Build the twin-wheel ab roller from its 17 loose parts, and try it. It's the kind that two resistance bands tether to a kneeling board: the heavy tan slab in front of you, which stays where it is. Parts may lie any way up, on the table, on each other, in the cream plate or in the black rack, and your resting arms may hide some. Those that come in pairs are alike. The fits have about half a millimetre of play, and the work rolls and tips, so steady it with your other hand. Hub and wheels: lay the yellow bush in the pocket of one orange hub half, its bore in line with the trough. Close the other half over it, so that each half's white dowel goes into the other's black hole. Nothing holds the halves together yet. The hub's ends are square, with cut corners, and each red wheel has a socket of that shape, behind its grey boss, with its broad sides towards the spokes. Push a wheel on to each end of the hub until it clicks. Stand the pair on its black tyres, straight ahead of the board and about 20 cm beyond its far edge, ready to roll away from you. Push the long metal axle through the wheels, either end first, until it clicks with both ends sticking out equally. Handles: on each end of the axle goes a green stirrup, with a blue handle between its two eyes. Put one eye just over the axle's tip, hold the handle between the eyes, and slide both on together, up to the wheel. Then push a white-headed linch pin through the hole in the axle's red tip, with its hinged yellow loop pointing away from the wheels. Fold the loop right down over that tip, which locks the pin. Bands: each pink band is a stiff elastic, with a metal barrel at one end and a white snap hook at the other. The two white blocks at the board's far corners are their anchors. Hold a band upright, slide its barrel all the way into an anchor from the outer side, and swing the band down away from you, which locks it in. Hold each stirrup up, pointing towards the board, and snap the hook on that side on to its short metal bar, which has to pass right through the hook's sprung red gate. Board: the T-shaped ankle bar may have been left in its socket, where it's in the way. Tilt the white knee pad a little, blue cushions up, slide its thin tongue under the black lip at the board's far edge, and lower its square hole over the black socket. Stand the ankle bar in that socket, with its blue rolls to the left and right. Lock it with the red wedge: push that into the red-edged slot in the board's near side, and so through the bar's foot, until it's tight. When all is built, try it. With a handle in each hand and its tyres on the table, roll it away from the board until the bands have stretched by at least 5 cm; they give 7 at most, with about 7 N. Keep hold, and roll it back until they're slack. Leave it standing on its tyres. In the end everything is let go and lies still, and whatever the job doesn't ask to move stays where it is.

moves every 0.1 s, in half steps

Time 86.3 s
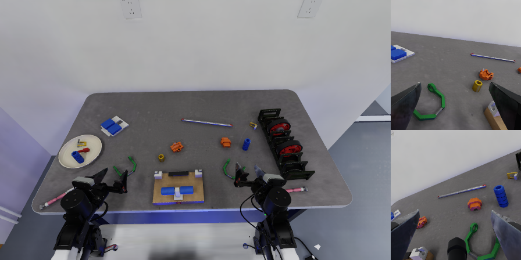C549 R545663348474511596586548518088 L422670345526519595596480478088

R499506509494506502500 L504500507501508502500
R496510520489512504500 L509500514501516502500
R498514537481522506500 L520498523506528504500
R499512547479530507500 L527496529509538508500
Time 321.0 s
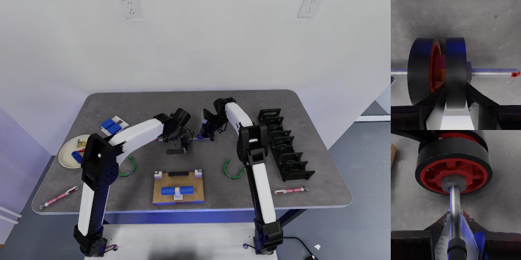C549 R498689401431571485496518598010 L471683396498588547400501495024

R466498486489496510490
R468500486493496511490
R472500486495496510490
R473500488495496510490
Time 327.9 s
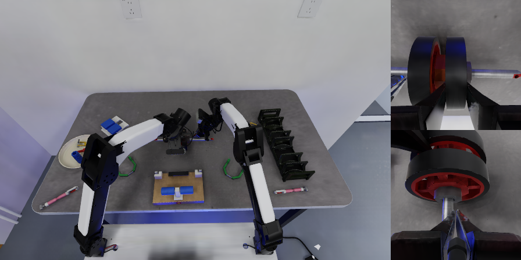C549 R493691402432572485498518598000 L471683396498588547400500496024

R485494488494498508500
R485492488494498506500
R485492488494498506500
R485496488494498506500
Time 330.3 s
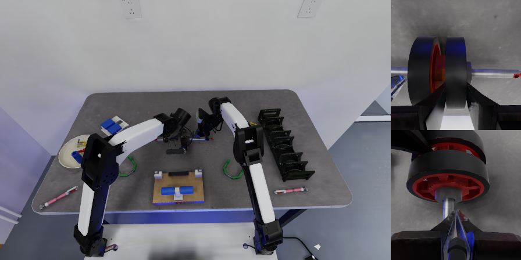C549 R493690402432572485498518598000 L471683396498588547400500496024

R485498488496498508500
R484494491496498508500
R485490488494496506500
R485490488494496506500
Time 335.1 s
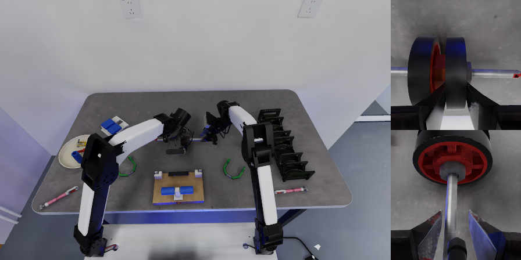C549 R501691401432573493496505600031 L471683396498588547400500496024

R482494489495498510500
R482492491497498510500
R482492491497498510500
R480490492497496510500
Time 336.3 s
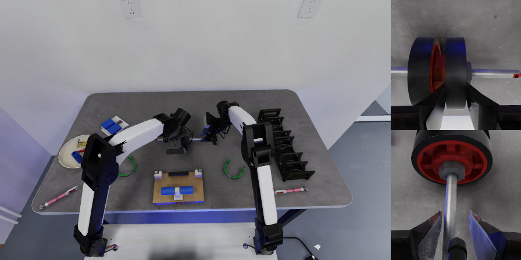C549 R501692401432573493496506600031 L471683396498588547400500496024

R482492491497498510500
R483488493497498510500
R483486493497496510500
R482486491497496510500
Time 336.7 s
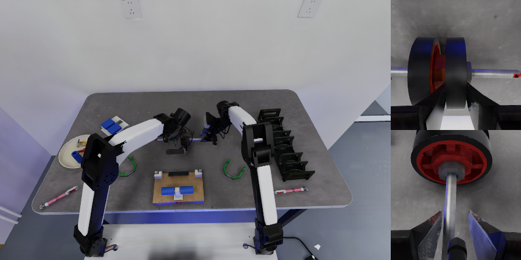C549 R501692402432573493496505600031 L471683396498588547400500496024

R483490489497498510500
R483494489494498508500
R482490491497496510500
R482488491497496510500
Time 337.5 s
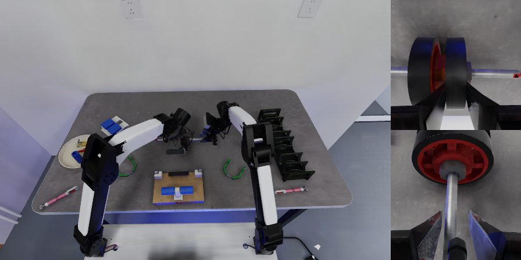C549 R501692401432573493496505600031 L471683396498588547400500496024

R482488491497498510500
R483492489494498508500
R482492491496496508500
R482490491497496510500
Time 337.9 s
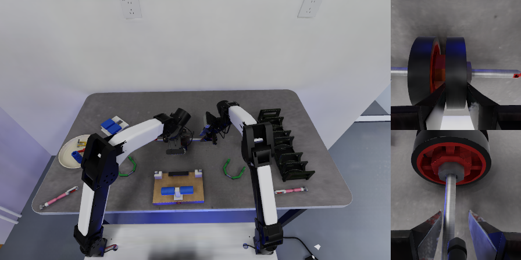C549 R501691402432573494496505600031 L471683396498588547400500496024

R483494489494498508500
R483496489494498508500
R483496489496496508500
R483494489496496508500
R483494482494496508500
R483496476494498508500
R484492478497498510500
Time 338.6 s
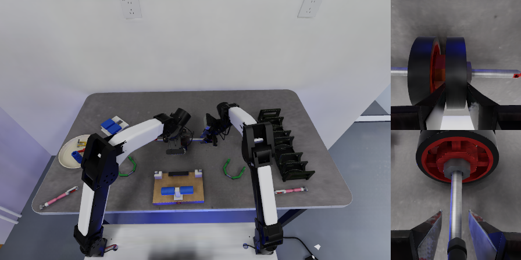C549 R501693399432573492496507600031 L471683396498588547400500496024

R482486489499496509500
R481484494499496509500
R482488491497498510468
R483494489497498510468
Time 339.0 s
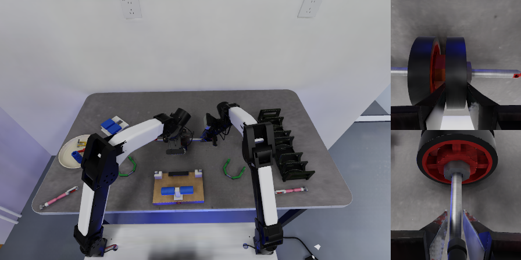C549 R501692400432573493496506600015 L471683396498588547400500496024

R482492489497496510483
R482490489496496508487
R482490491496496508487
R482490489497496510487
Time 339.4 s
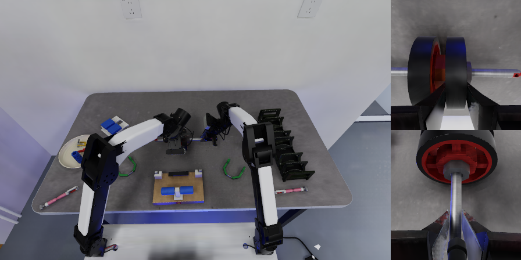C549 R501692400432573493496505600014 L471683396498588547400500496024

R482490489495498510490
R482490489495498510490
R482490489497496510490
R482490489497496510490
R482490489497496510490
R482490489497498510490
R482490489497498510490
R482490489497496510490
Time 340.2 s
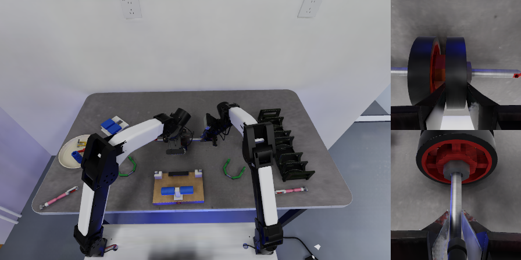C549 R501692400432573494496505600014 L471683396498588547400500496024

R482490489497496510490
R482490489495496510490
R482490489495496510490
R482490489495496510490
R482490489497498510490
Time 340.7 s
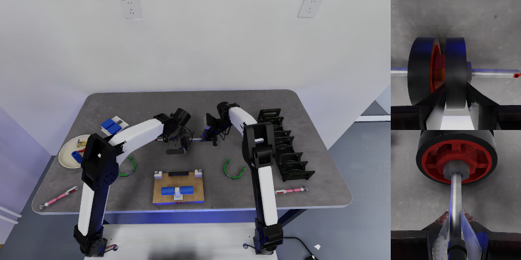C549 R501692400432573493496505600014 L471683396498588547400500496024

R482490489497498510490
R482490489497496510490
R482490489496496508490
R482490489496496508490
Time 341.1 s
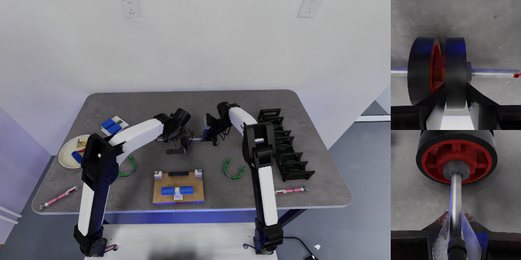C549 R501692400432573494496505600014 L471683396498588547400500496024

R482490489495496510490
R482490489495496510490
R482490489495496510490
R482490489495498510490
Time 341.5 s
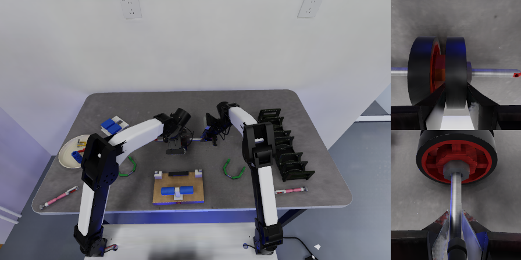C549 R501692400432573493496505600014 L471683396498588547400500496024

R482490489495498510490
R480490490497496510490
R477488489497496510490
R471488489497496510490
R469488490497496510490
R466488488497496510490
R462488488495496510490
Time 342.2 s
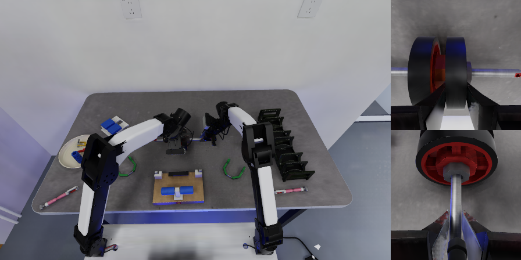C549 R500692400433574493496505600014 L471683396498588547400500496024

R462488488496496512490
R462488488496496512490
R464488487496496512490
R464488487496496512490
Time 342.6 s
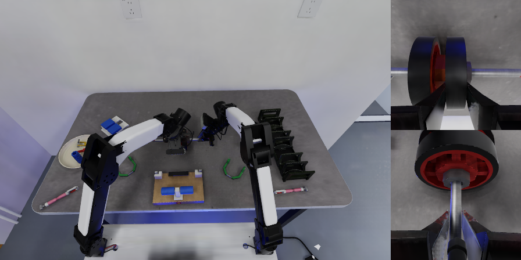C549 R498692400433574493496505600014 L471683396498588547400500496024

R468488488496496512490
R473488488496496512490
R475488489496496512490
R476488487496496512490
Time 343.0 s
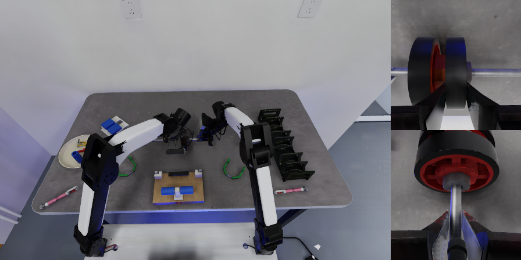C549 R497692400433574494496505600014 L471683396498588547400500496024

R476488487496496512490
R476488487496496512490
R476488487496496512490
R476488487496496512490
R479488488495496510490
R479488488495496510490
R479488488496496512490
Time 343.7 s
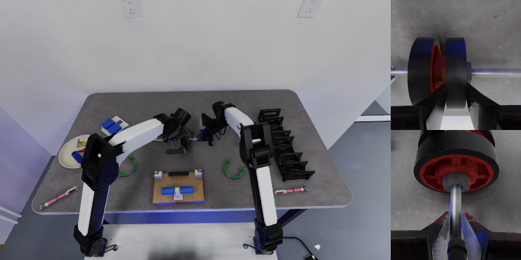C549 R497692400433574494496505600014 L471683396498588547400500496024

R476488487496496512490
R476488487496494512490
R476488487496496512490
R476488487496496512490
R475488488496496512490
R475488488495496510490
R475488488495496510490
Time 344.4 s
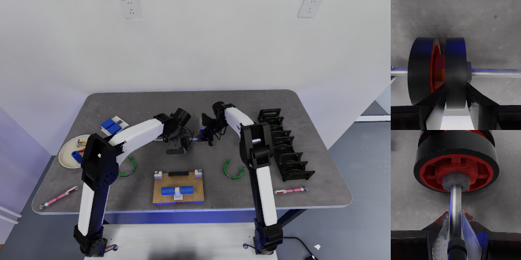C549 R497692400432573494496505600014 L471683396498588547400500496024

R476488487495496510490
R475488488496496512490
R475488489496496512490
R475488489496496512490
R475488488496496512490
R475488488496496512490
R475488489496496512490
R475488489496496512490
R475488489496496512490
R475488488496496512490
R475488488496496512490
R477488489496496512490
R477488489498496511490
R477488489498496511490
R477488489498496511490
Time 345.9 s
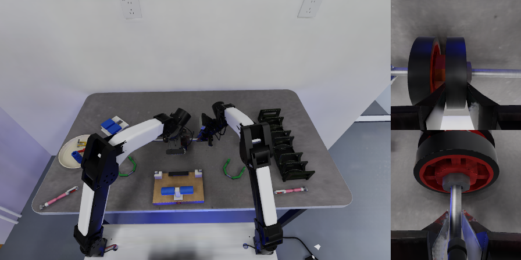C549 R496692400432573494497506600014 L471683396498588547400500496024

R477488489495496510490
R479488488495496510490
R479488488497496510490
R480488490497496510490
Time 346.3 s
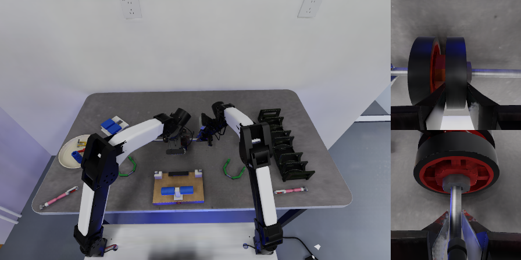C549 R496692400432573493497506600014 L471683396498588547400500496024

R482488489497496510490
R482488489497496510490
R482488489497496510490
R482488489497496510490
R482488489497496510490
R482488489497496510490
R482488489497496510490
R484490491497496510490
R487490494497496510490
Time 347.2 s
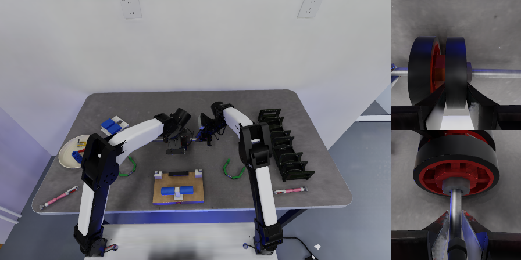C549 R495692399432573493496506600014 L471683396498588547400500496024

R489490493497496510490
R489490493499498509490
R491490492499498509490
R491488492498498507490
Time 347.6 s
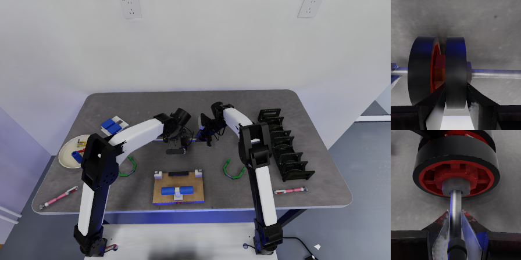C549 R495692399431572493496506600014 L471683396498588547400500496024

R492488494498498507490
R494488494498498505490
R491488492498498505490
R491488492498498507490
R492488494500498506490
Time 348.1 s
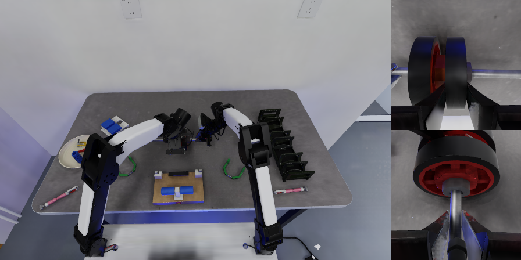C549 R495692399431572493496507600014 L471683396498588547400500496024

R492490494500498506490
R492490494499498504490
R494488494498498505490
R494488494498496505490
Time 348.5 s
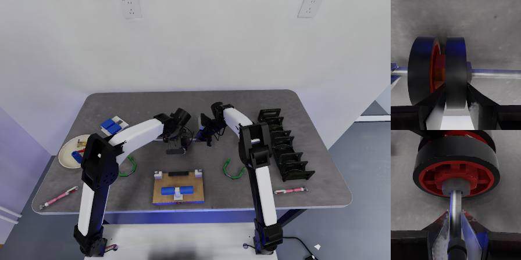C549 R495692399431572493496507600014 L471683396498588547400500496024

R496490495499498504490
R499494496
R504496499501498502490
R509496501500500500490
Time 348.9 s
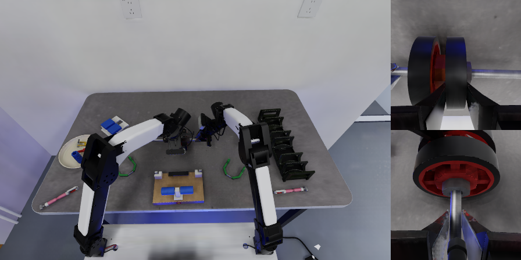C549 R495692399431572492496507600014 L471683396498588547400500496024

R513498500
R515498499
R517498500
R519498500
R519498500
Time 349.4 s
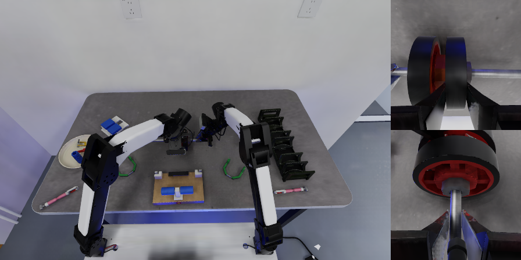C549 R496692399431572492496507600014 L472683396499588547400501496024

R518498502
R516498503 L496500501
R515498501 L496500501
R513498502 L496500501
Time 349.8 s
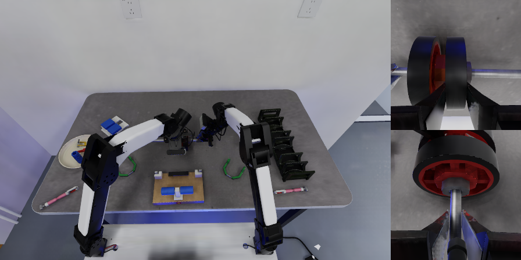C549 R496692399431571492495507600014 L472683396499588547400501496024

R513498502 L494500502
R513498502 L494500502
R513498502 L494500502
R514498504 L494500502
R513498502 L496500501
R511498502 L494500502
R510498503 L494500502
R510498503 L494500502
R510498503 L494500502
R510498503 L494500502
